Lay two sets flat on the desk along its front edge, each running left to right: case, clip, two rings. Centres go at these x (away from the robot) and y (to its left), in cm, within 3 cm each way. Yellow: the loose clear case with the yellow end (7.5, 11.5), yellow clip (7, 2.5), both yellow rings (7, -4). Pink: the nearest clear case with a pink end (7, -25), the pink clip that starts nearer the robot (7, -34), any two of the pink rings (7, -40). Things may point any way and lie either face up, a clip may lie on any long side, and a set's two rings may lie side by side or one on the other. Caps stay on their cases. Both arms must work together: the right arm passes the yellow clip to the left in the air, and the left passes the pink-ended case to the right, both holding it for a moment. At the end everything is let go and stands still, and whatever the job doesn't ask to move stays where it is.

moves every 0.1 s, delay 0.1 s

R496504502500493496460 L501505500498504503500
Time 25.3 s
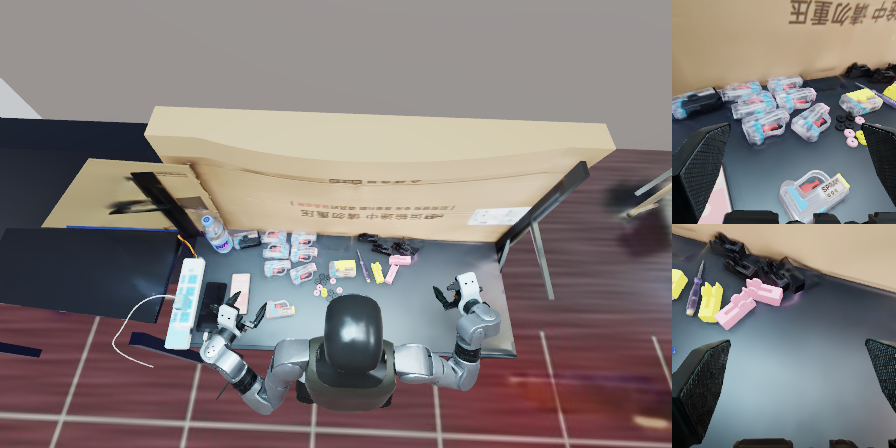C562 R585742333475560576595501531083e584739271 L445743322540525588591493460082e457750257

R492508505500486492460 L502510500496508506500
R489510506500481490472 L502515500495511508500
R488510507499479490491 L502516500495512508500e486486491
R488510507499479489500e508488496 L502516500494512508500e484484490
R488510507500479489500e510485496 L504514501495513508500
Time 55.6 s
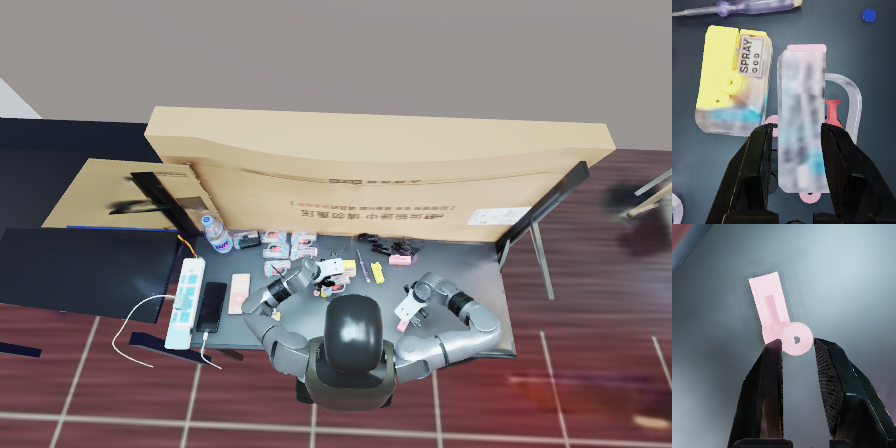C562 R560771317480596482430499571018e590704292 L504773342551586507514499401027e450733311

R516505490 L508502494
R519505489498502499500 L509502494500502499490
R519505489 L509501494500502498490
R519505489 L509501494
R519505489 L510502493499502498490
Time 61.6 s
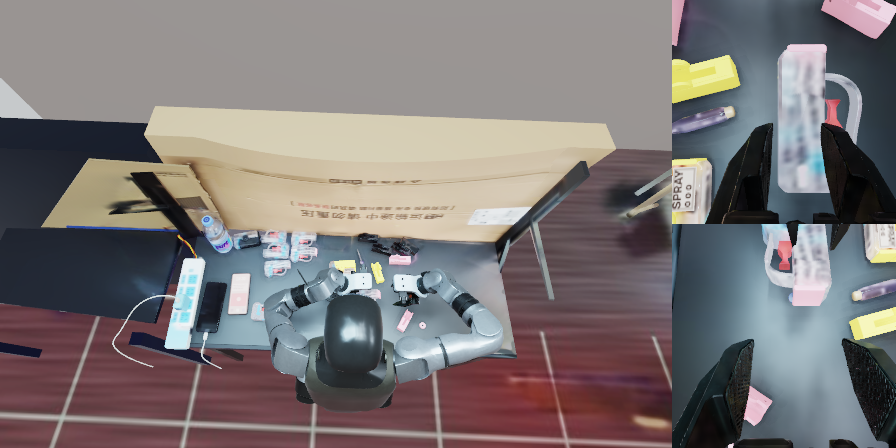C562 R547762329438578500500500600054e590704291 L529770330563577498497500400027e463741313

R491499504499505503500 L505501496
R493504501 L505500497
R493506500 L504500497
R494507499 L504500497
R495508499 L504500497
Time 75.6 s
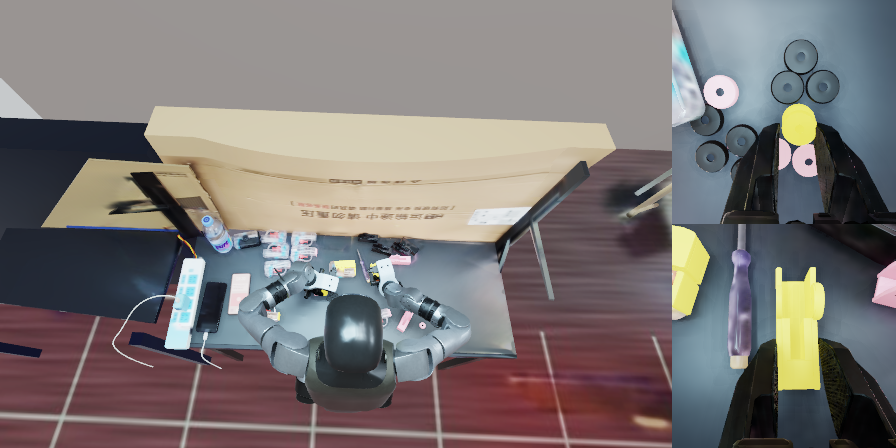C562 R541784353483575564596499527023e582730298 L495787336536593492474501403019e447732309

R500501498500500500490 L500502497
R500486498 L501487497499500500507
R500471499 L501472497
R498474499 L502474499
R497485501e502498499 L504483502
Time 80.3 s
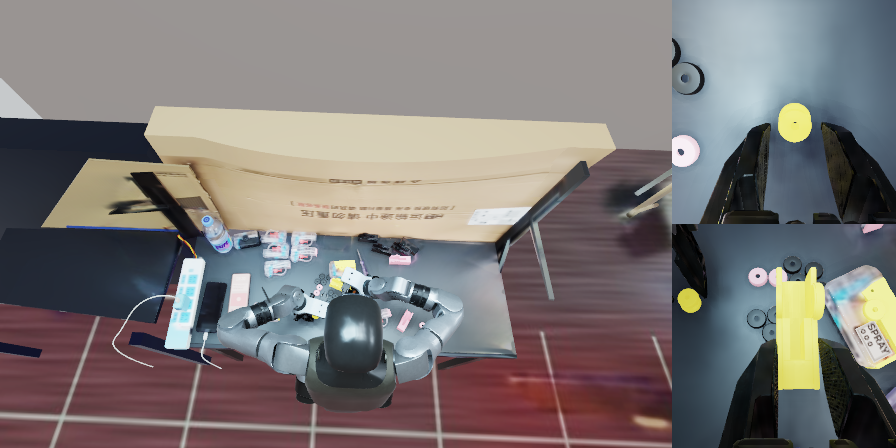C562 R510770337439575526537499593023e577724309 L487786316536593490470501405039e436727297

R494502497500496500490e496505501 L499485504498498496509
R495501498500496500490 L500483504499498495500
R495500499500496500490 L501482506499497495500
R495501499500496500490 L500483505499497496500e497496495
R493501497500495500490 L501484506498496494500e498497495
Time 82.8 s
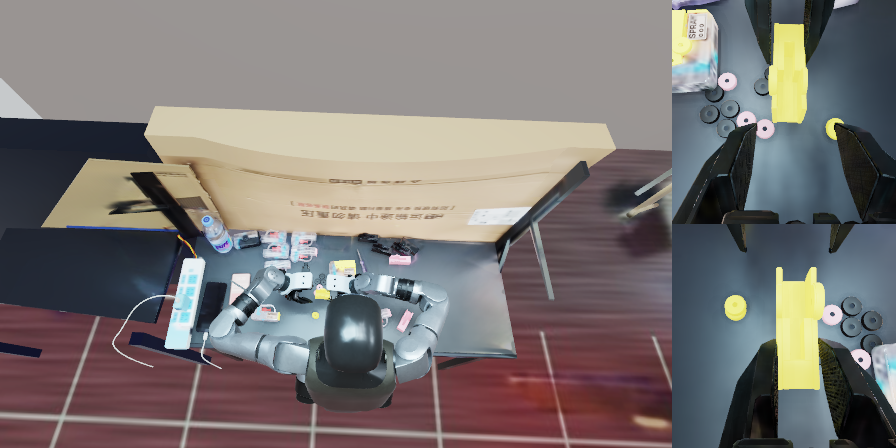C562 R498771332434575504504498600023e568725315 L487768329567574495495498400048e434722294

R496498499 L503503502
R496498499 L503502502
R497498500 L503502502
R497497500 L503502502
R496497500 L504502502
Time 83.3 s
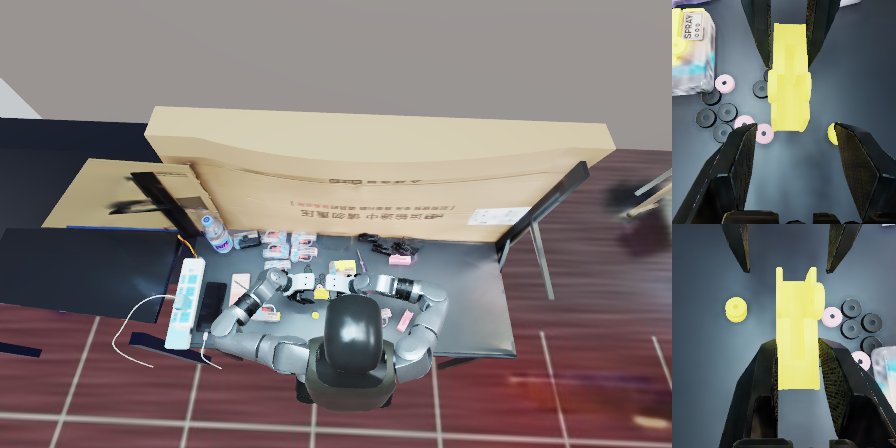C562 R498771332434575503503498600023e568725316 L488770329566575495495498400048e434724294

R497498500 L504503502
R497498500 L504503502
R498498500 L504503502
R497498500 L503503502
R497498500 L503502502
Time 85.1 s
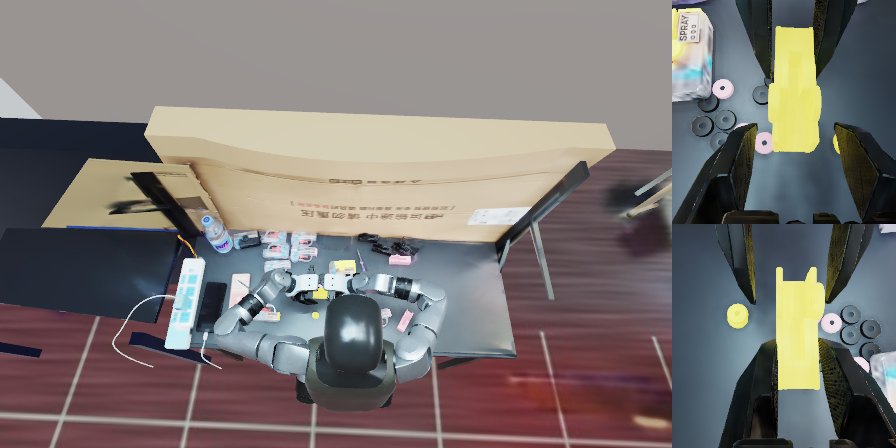C562 R497770332434575503503499600023e567724316 L491772329567575496496498400034e435726295

L500500500500500500479
L500500499499501500490
L500500499499501500490
L500500498499500499490
L501500498
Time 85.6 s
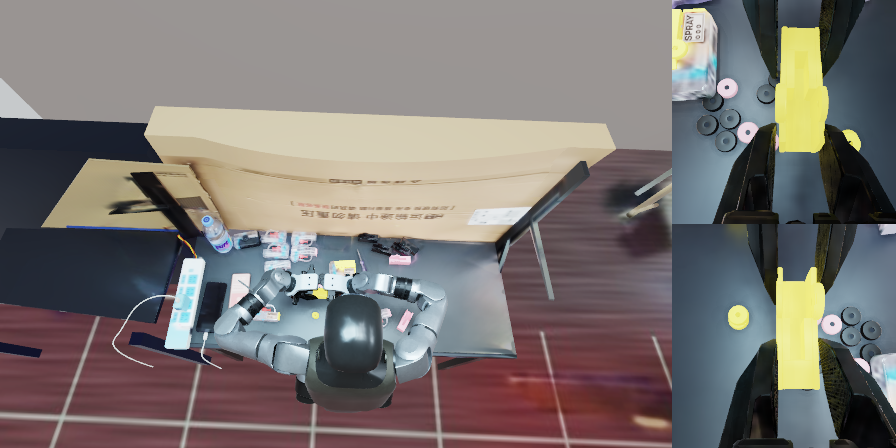C562 R496770332434575503503499600023e567724316 L490772330566575497496499400023e435726295

hold
hold
hold
hold
hold
R500500501501501500524
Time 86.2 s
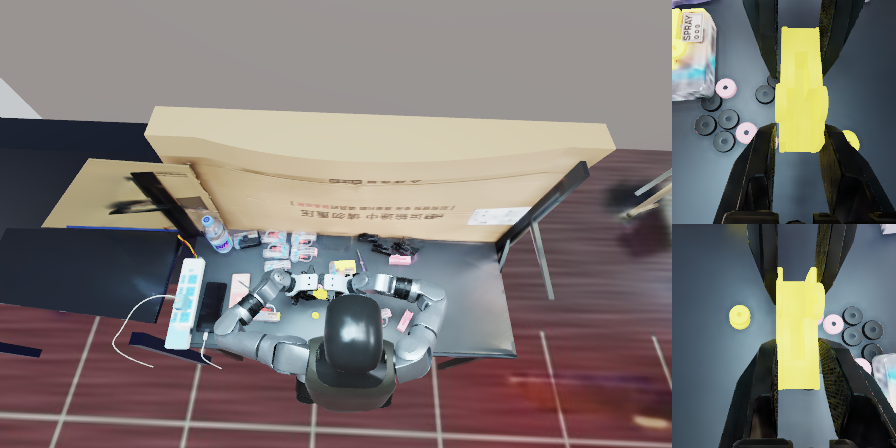C562 R496770331434575503503499600023e567724316 L490772330567574497496499400023e435726295

R500500501501501500524
R500500499500500500515
R500500498 L499501502
L499501502
hold
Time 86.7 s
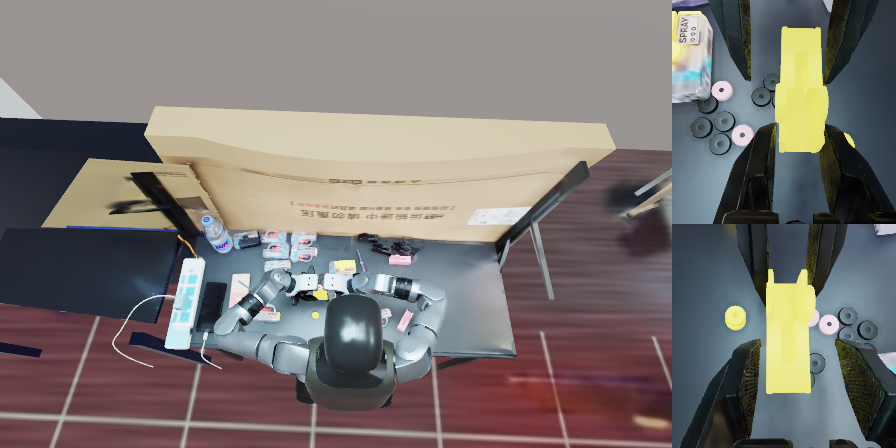C562 R496769332434575504504498600045e567724316 L491771329568574495496497400023e435726295

hold
R504496499
R508491499
R509489499 L494500500
R507488498 L488500499
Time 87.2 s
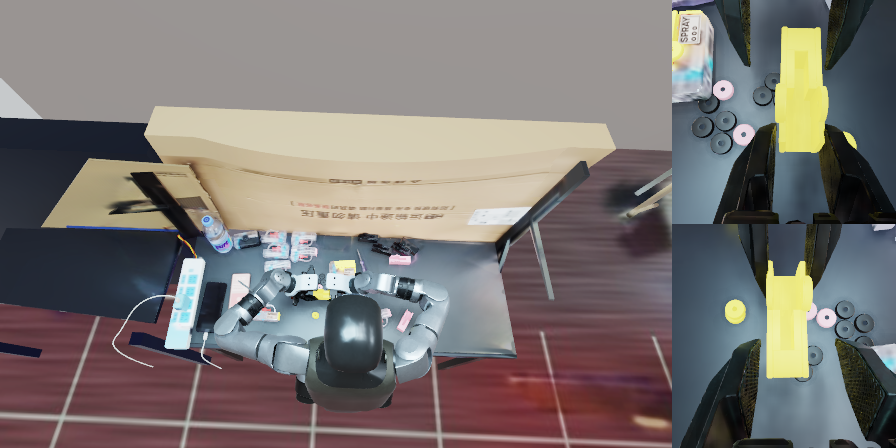C562 R499768332434575505505497600045e569723316 L490772329567574496496498400023e435726295

R506489498 L483500499
R504492498 L487499501
R503494499499502500500 L488500499
R504495501499504500500 L488501495
R505495503500506500500 L486502493
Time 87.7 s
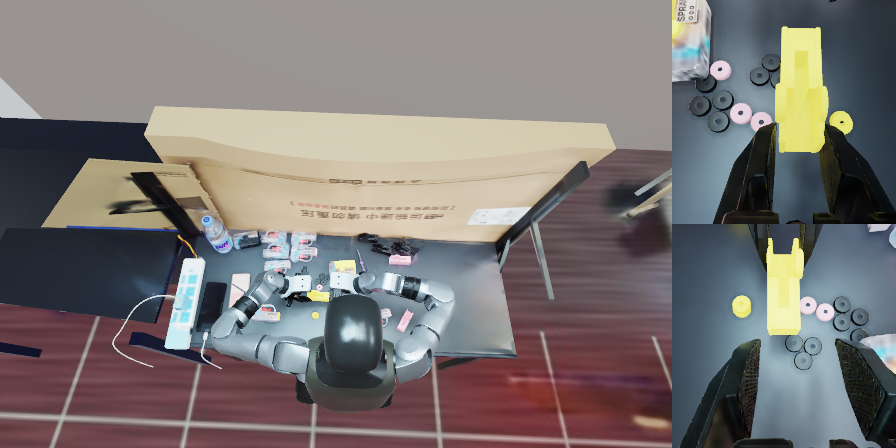C562 R501765332434575505506499600045e571721315 L484773328567574496496498400023e434724292

R504496502500505500500 L490501496
R503498502499505500486 L490501496
R502500502499506500486 L489502495
R503500503499507500493 L487502493501500500490
R502500502499506500500 L490501496
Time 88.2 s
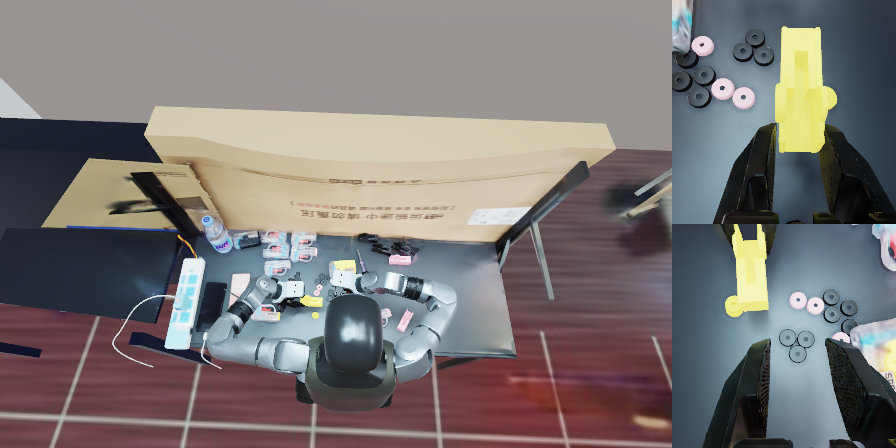C562 R503764333435576511514498599032e572721314 L479775324567574495495498400023e432722288

R501501502499506500500 L490501496
R500503503499507500500 L489503494
R499504503499508500500 L487504492502499500490
R499503502499506500500 L490502495
R499503503499506500500 L490502496
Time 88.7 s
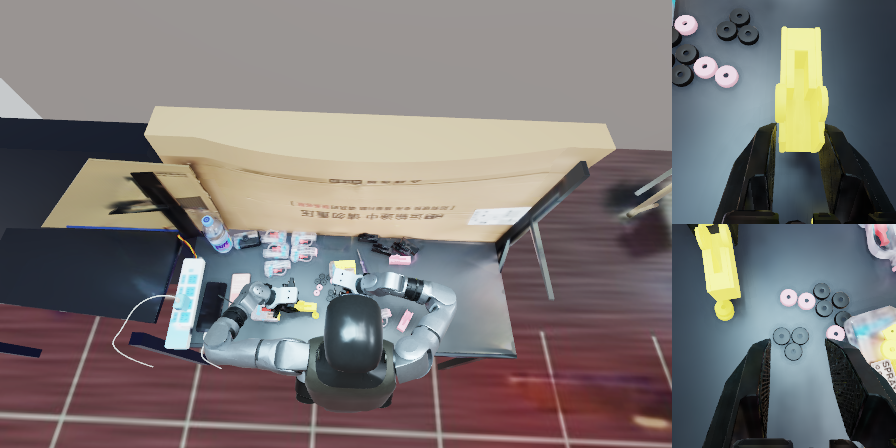C562 R503764334437576517524499597032e572722314 L475777321567574496495499400023e431721286

R499504504499507500500 L489504495
R499504503499508500500 L486507493
R500503503499507500500 L489505495
R499503503499506500500 L489506495
R499504503499507500500 L490508494
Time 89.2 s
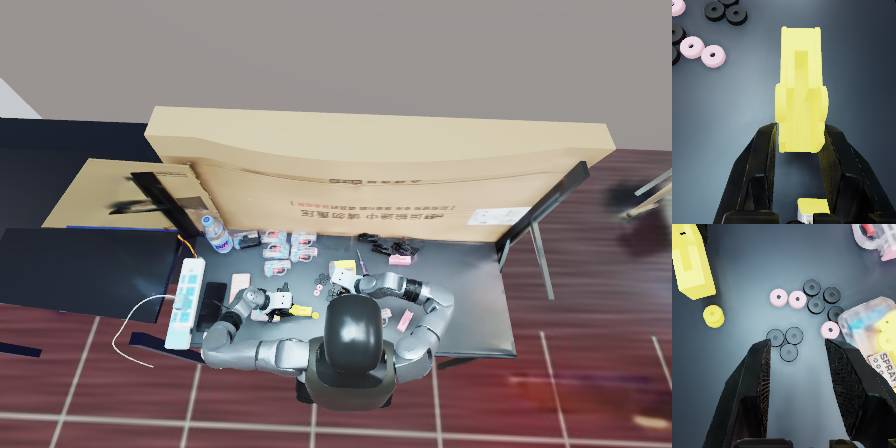C562 R503766336439576522533498594032e571725313 L471779318567574497495500400023e431720284

R499505503499508500500e495512498 L488510493
R500504502499506500500 L491508494
R499504504499508500500 L494510496
R500505506499511499500 L497513498
R499506505498512499500 L497512498
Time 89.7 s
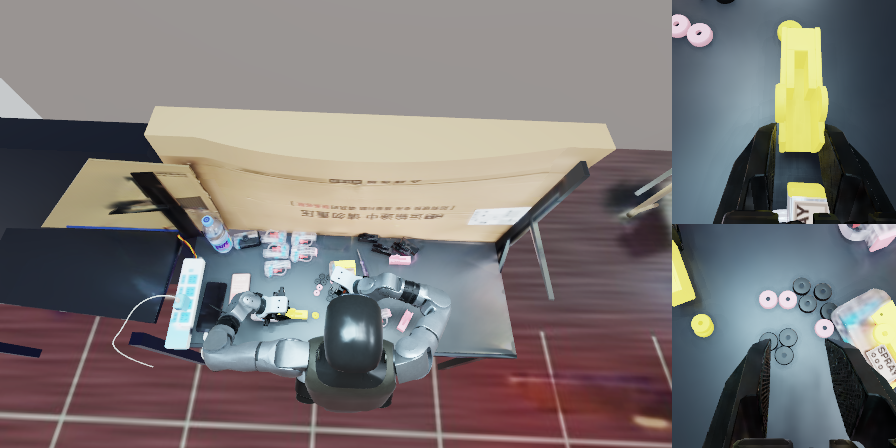C562 R503768337443577529544499590032e570728313 L468784317567574498496501400023e431722283

R500506505499512499500 L497509498
R499507505499511500500 L497505498499500501520e501506497
R499507505499511500500 L498503498499500500520e501505497
R499505505499511500500 L497501499500500500513
R499505504499510500500 L497501500
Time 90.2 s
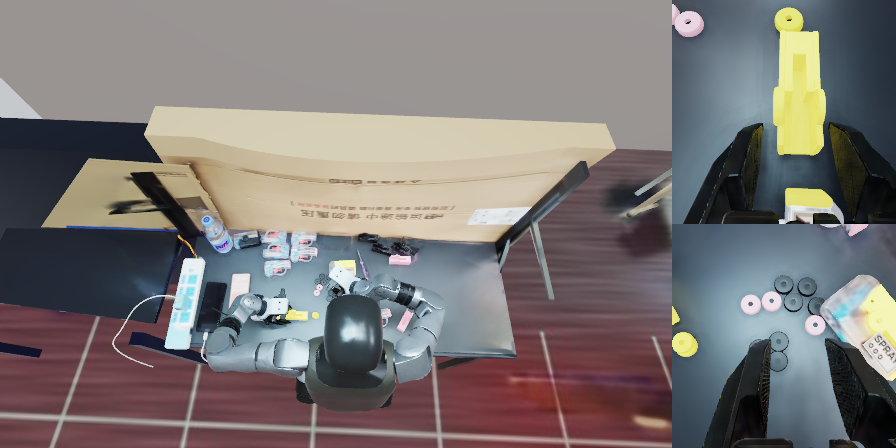C562 R503770340450578538559498581032e567732312 L468786316567574498496501400041e432725282

R498504503499508500500 L498495499
R498503502499505501500 L498489499
R499502501499504501500 L499483500
R499502500499503500500 L501481502
R499502500499503500500 L501482502
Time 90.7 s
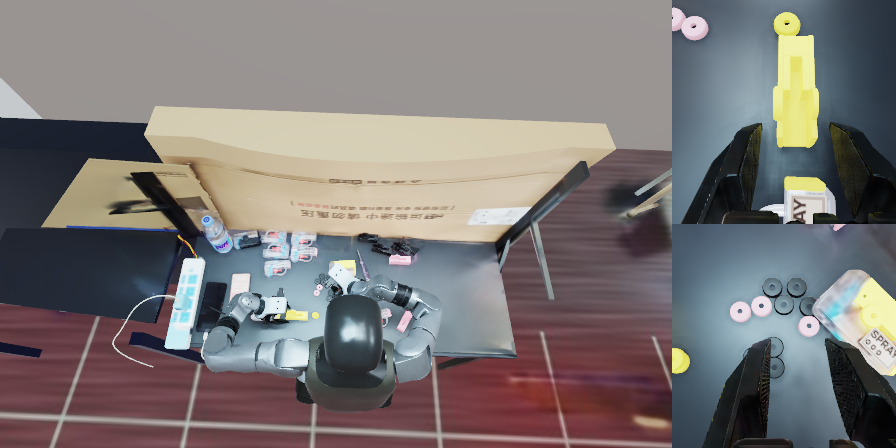C562 R503771341453578542565498576032e565734311 L467782316567575497495501400041e431722282

R498502499499503501500 L502482501
R498502500 L501485501
R498503500499504501500 L501487506500498500509
R498504502499506500500 L500487510500498500509
R498505502498508500500e491511495 L499487512500498500505
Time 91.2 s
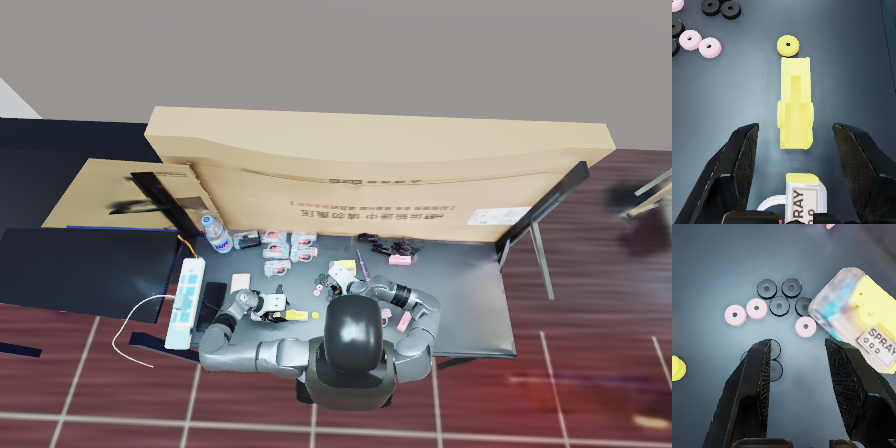C562 R503772342456578545569498572032e564736311 L467776318566575498496501400050e430716282

R498505502498508500500e490512495 L498487513
R500505503499508499500 L498487512
R500503504500507499500 L497488512499498501500
R500503501500505500500 L497492507
R499503500499505500500 L497494508
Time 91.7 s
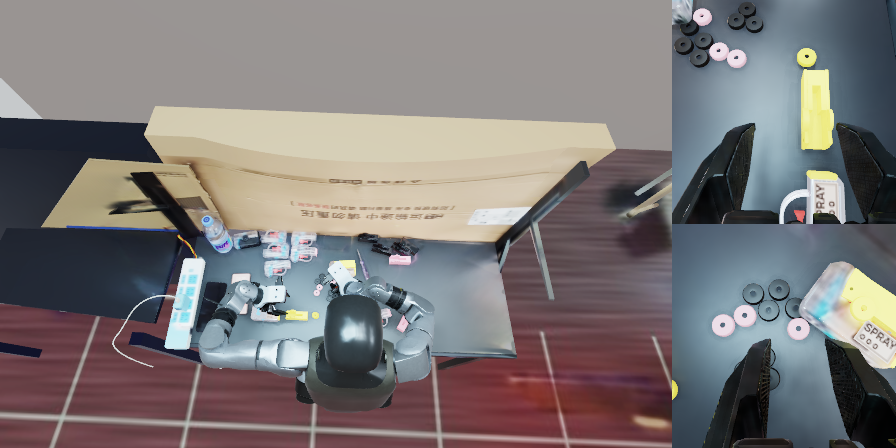C562 R503774344461578549577498564032e561739310 L467771322566575498496501400050e431715284

R498503500499505500500 L497494509
R497504501499505500500 L497494512
R498504501499505501500 L497495510500498501500
R498504500499505500500 L497496508
R498504500499505500500 L497497507
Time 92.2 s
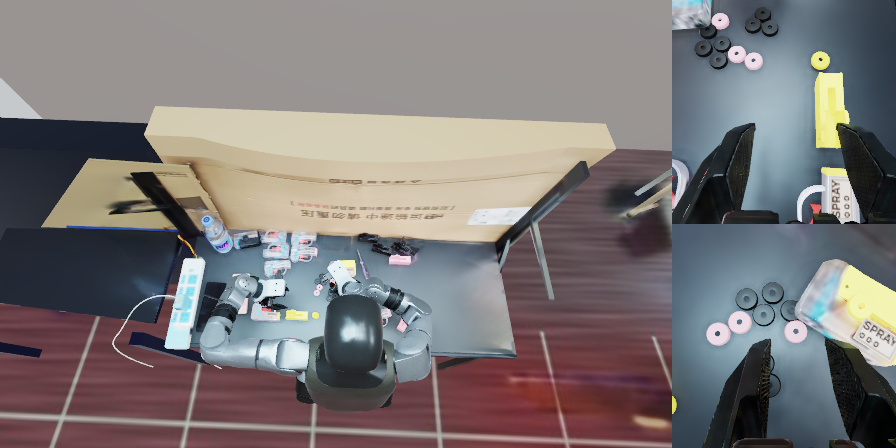C562 R503775345466579551582498558032e560740309 L467769326566575499497501400050e431716286

R498503500499504500500 L497497507
R499503500499504500500 L497498506
R498503500500504500500e494507495 L496498505
R498503499e494507495 L497498504
R499502500500502500500 L497498504
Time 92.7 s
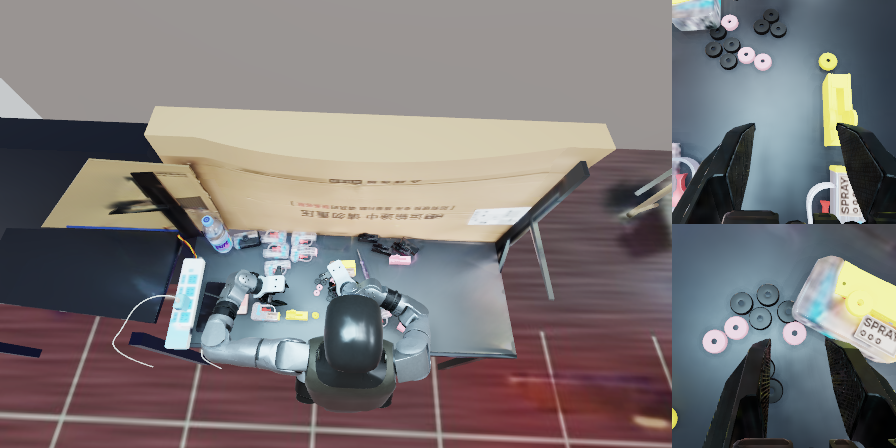C562 R502776345468579552585500553032e558742308 L466767328566575499497501400050e431717287

R500502501500503499500 L498498505
R499503500500504499500 L498498506500499501500
R498503500500504500500 L497498506
R498503500500504500500 L497498506
R498503500500504500500 L498498506
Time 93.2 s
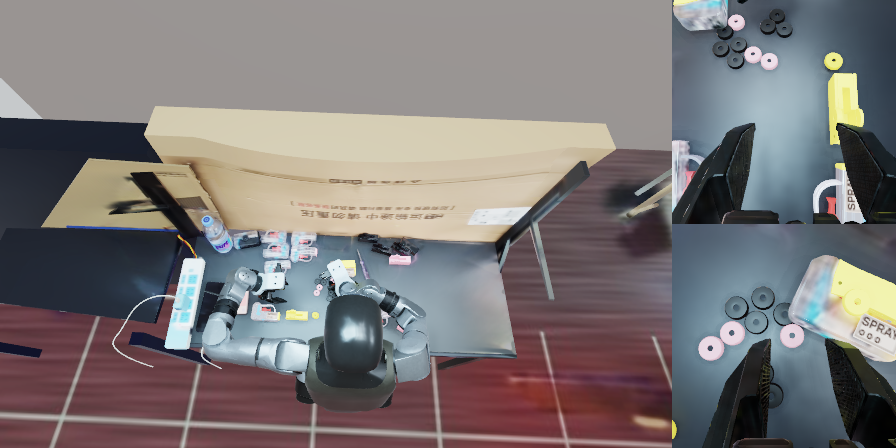C562 R503777346472579554588499547032e556743307 L466766330566575499497501400050e431718288

R498503500500503500500 L497498505
R498503500500503500500 L497497505
R498503499 L498498504
R498502498 L498499503
R498501498 L498500501
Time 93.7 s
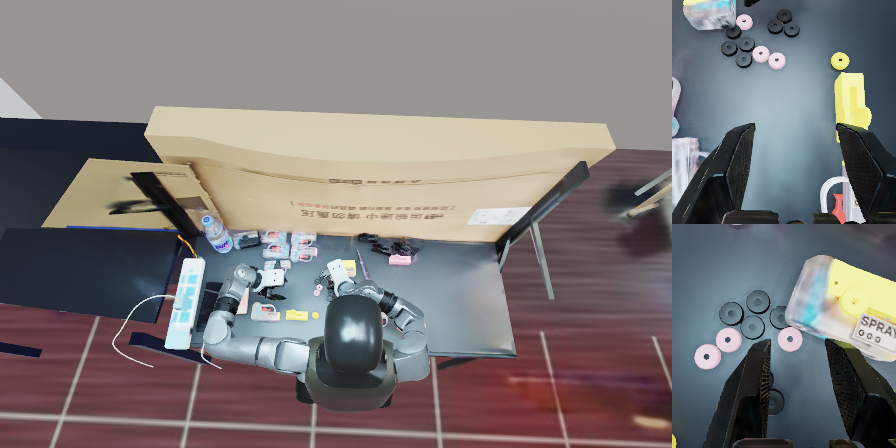C562 R503777347474579555590499544032e555744307 L466766332565576499497501400050e432719289

R498501498 L499499502
R498501498 L499499502
R498501498
R498501498
R499501498
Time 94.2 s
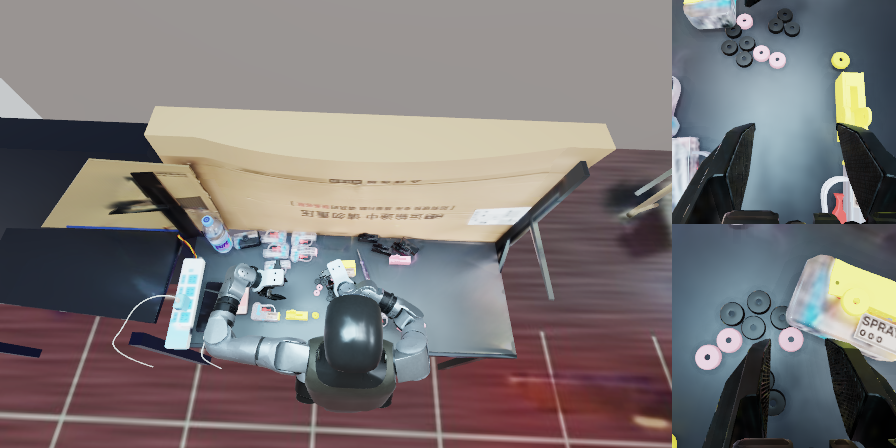C562 R503777347474579555590499544032e555744307 L466766332565576499498501400050e432719290

hold
hold
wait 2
R497500500
R495502499
R496510500
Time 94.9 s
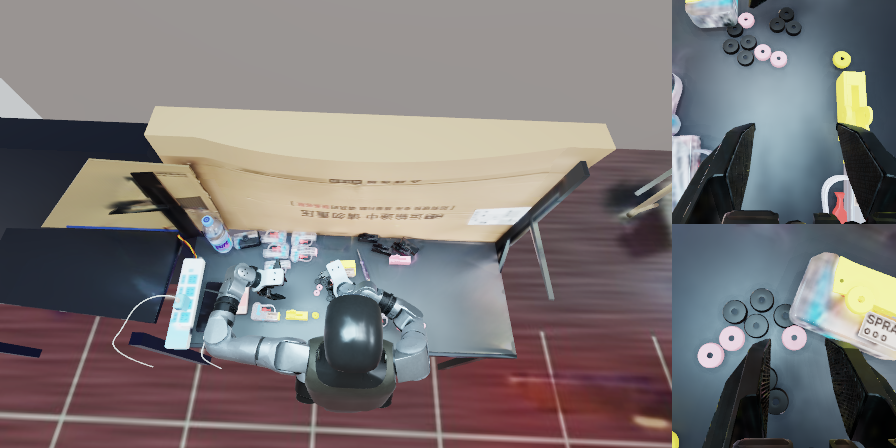C562 R501778346474579555590499544032e555745306 L465766332565576499498501400050e432719290

R499518501
R501523501
R500524500
R500516500
R500509501
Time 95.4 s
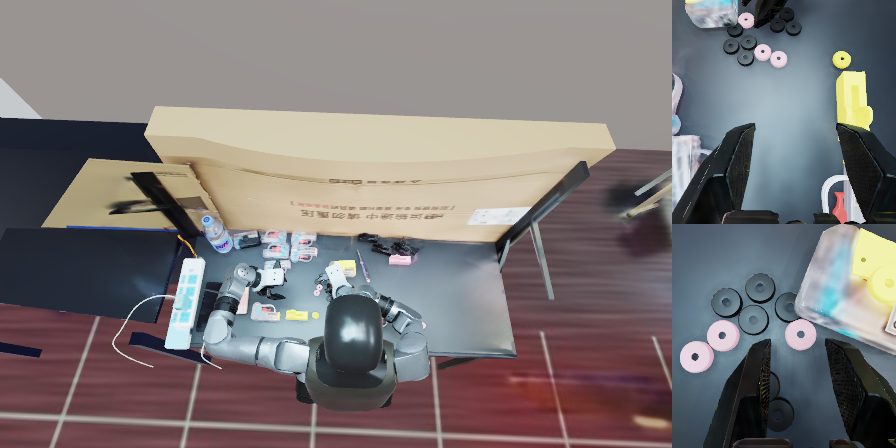C562 R502786346475580555590498544032e554746305 L465766332565576499498501400050e432719290

R499504500
R500503500
R500503499
R501503499
R501503499
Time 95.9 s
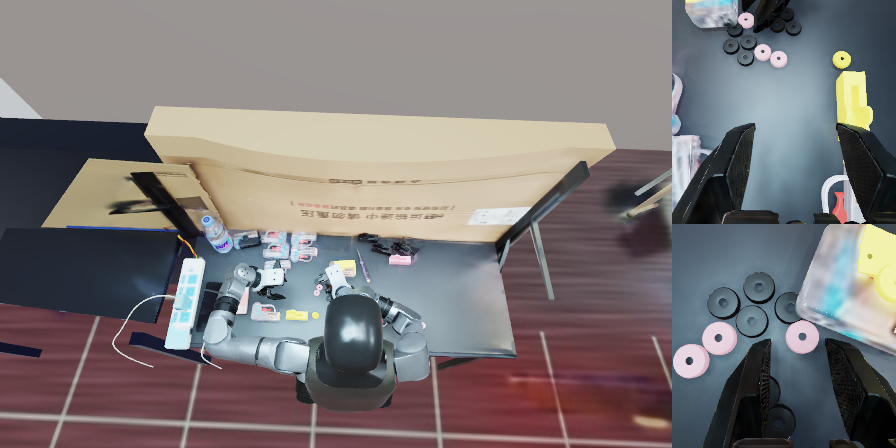C562 R501786347474579556590499543032e554746305 L465766332565576499498501400050e432719290

R501503498499500499483
R501503498499500499483
R502503499499500498491
R503502500
R503502500
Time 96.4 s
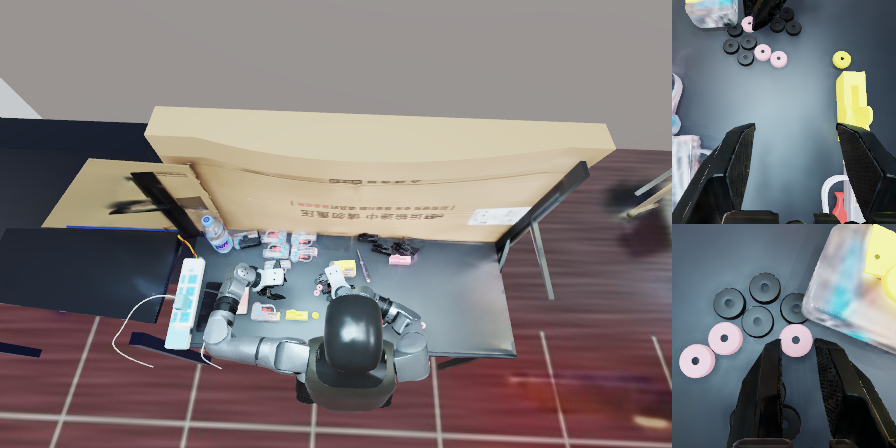C562 R500786347473579555590499544019e554746305 L465766332565576499498501400050e432719290

R503502500
R503487500500501499507
R502472500
R499473499
R496482500
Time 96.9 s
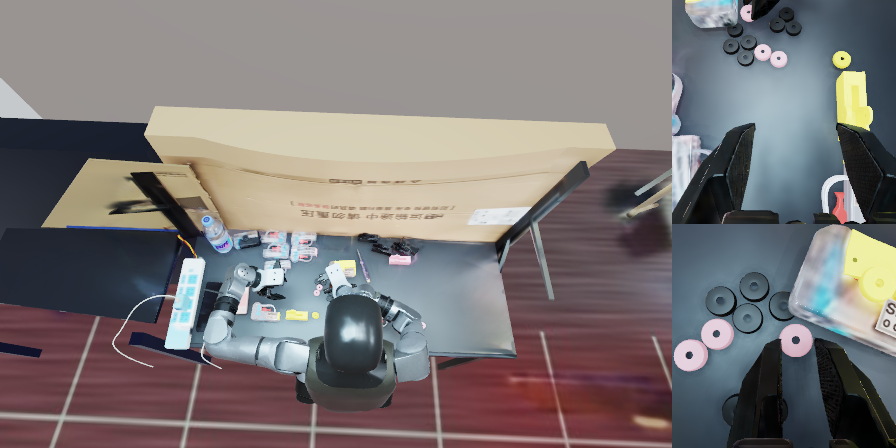C562 R502781346477580555590496543019e554746306 L465766332565576499498501400050e432719290

R497493500
R497495501
R497495502
R498496502
R498497501
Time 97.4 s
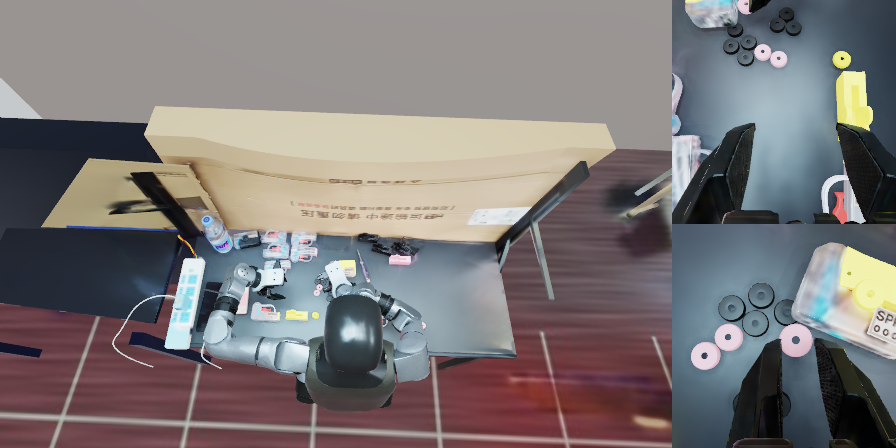C562 R502780347476580555590497543019e554745306 L465766332565576499498501400050e432719290

hold
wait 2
R507493499500494500500
R515486497500489500500
R522488494499482500500
R523493492499479501500
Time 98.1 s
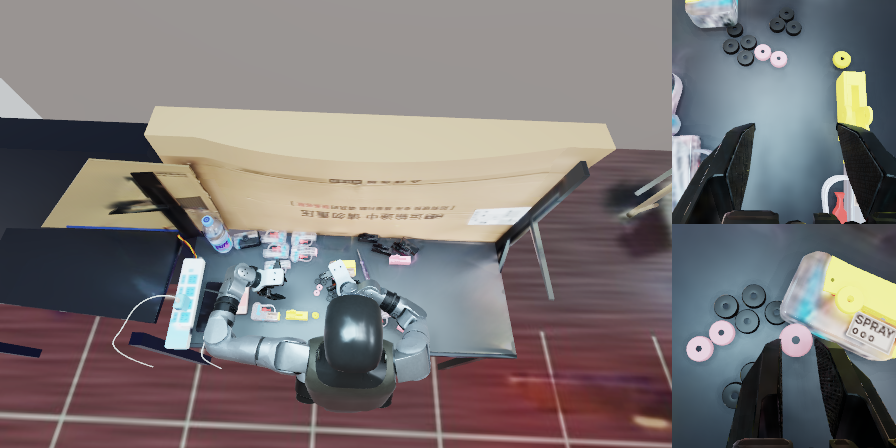C562 R506776346470579553585498553019e560742307 L465766332565576499498501400050e432719290

R525498492499478501500
R525499493500478501500
R526499494500480500500
R527499494500481500500
R527500492500482500500
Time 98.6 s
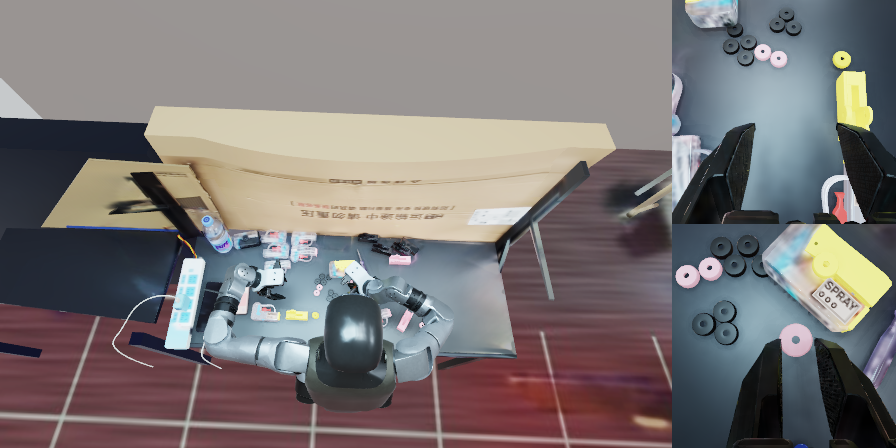C562 R518776342454580538565501576019e576733304 L465766332565576499498501400050e432719290

R528500493501484500500
R531501490501484500500
R536501488501484500500
R536501489501484500500
R535500488501485500500
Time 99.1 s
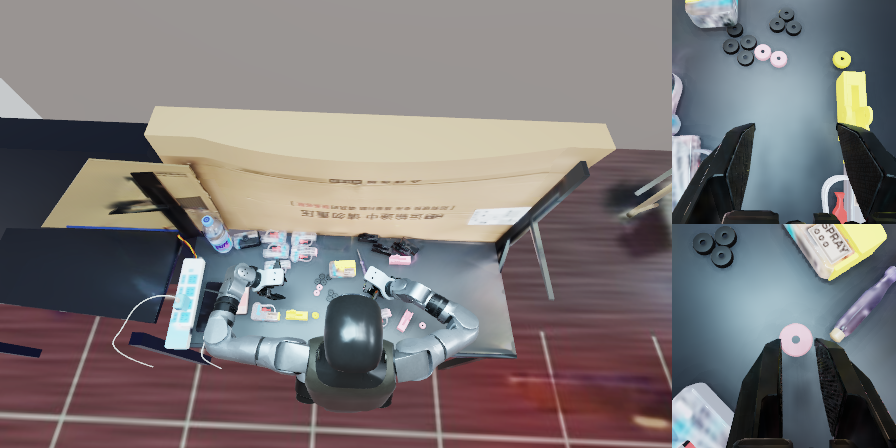C562 R532776337445579526544502590019e586723296 L465766332565576499498501400050e432719290

R538501488501487500500
R540501488501489499500e512488476
R539500488501490499500e509489478
R541498490502491499500
R541497491503492499500
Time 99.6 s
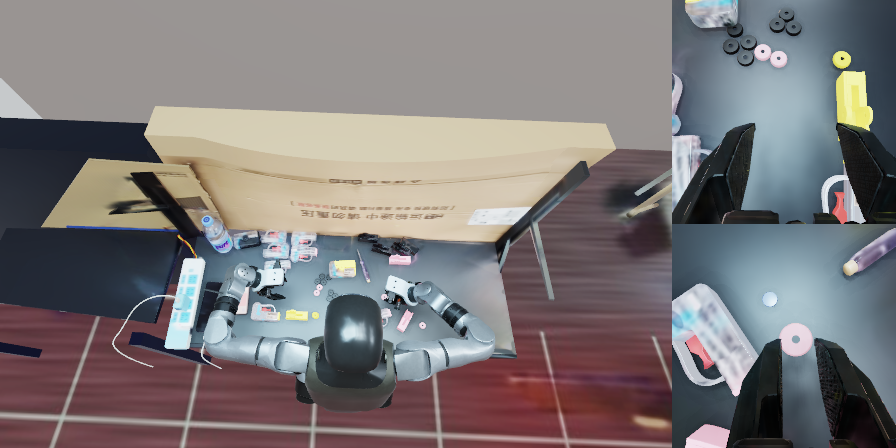C562 R548776330440578515528503596019e591717287 L465766332565576499498501400050e432719290

R541499489502493499500
R543499487502493499500
R543499488502493498500
R544499487502493498500
R545499486501492497500
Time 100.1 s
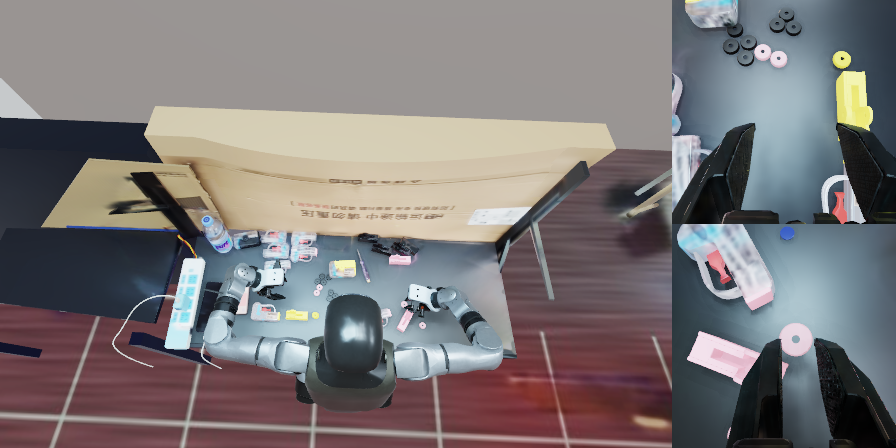C562 R562775324437577509516501599019e593714282 L465766332565576499498501400050e432719290

R546500485501493497500
R541503487501494497500
R536506487500495498500
R534511488499496497500
R533514489499497496500
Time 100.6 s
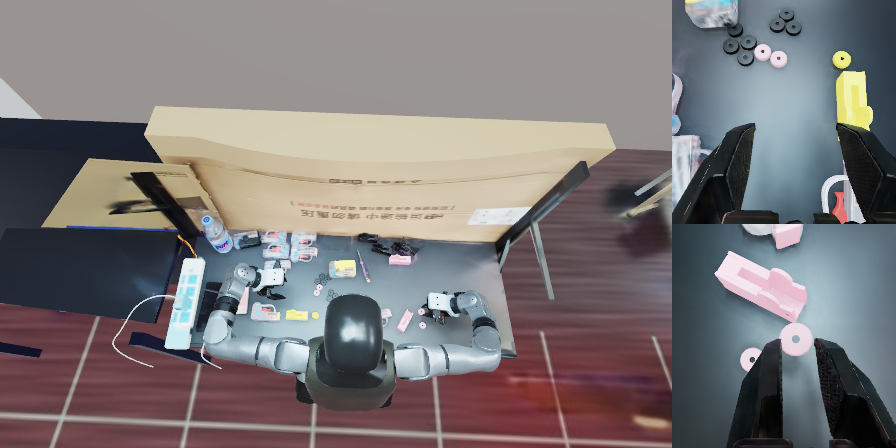C562 R575777318435576503504500600019e592719282 L465766332565576499498501400050e432719290

R525519492500499496500
R519522494499501496500
R514518495498502496500
R513512495498502495500
R512506494498502496514
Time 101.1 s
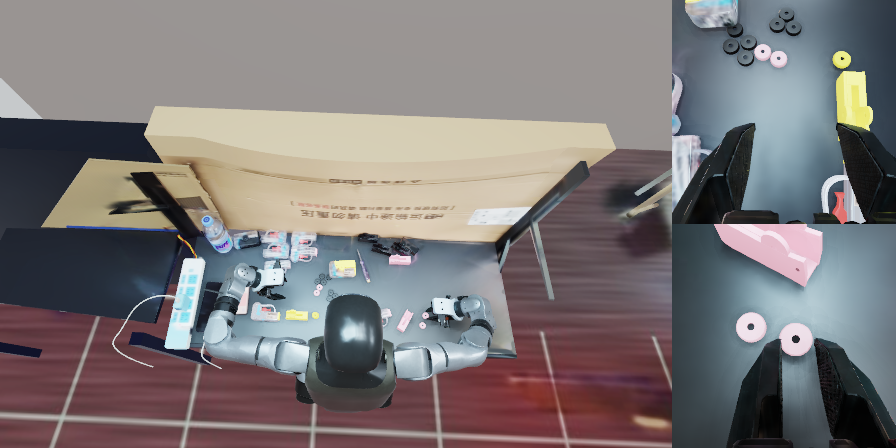C562 R579785317436577502502499600019e589727285 L465766332565576499498501400050e432719290

R510504495498502497513
R509502495498502497507
R509501495498502497500
R511487496498502497520
R514474496498502497520
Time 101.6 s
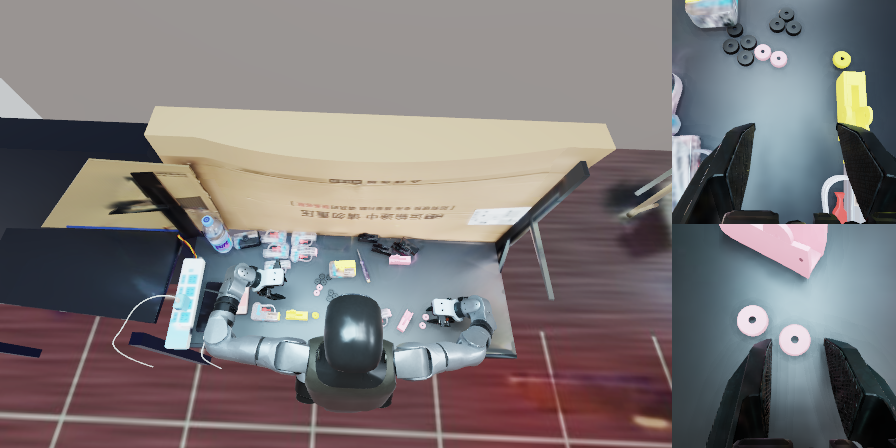C562 R580784316437578501501500600040e589726285 L465766332565576499498501400050e432719290

R512465500499502499510
R510463504
R513463504
R515462505
R511475503
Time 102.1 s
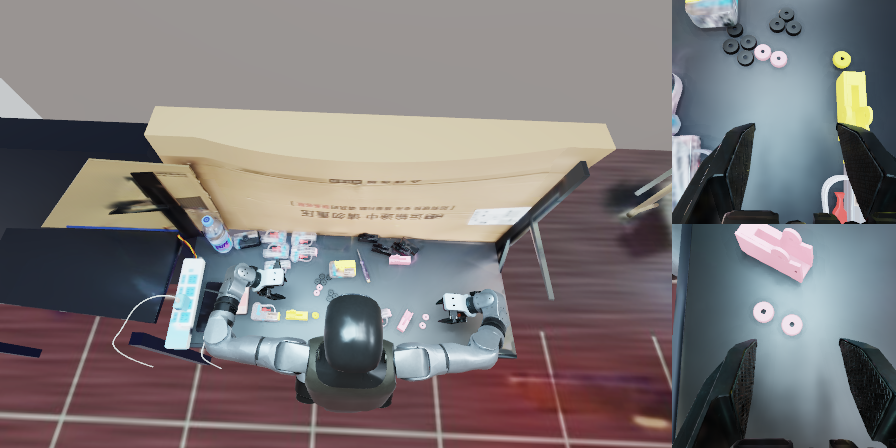C562 R585769317437578500501500600050e592718283 L465766332565576499498501400050e432719290

R507488501
R505497500
R506498500
R506498499
R505498499
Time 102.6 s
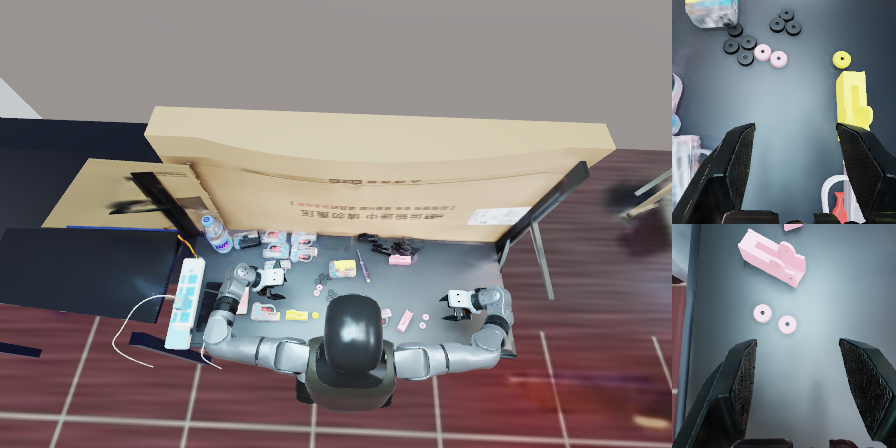C562 R586766318437578501502500600050e592716283 L465766332565576499498501400050e432719290

R503499500
R502499500
hold
hold
hold
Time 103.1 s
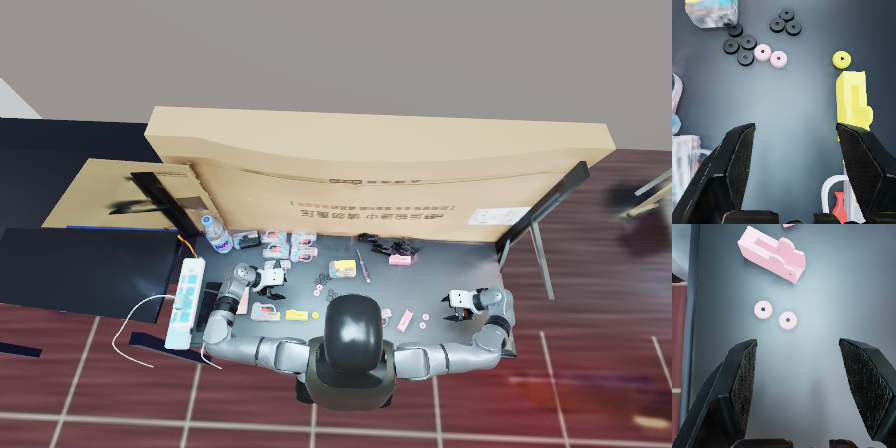C562 R587766318437578501503500600050e592715283 L465766332565576499498501400050e432719290

hold
hold
hold
hold
hold
